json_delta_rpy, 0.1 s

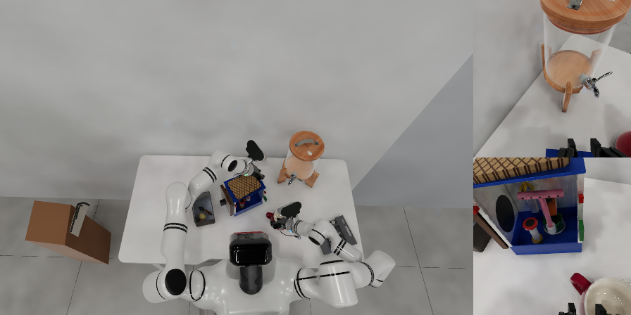R 308 -151 86, 40 33 -86, 40 -90 -16, 30. L 486 -79 235, 25 -46 -85, -87 -48 0, 25. Camera -93 44 1396, 50 -1 -87, -3 -100 0

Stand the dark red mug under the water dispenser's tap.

{"right": {"position": {"x": 0.4, "y": 0.3, "z": -1.2}}, "left": {"grip": 0.42}}
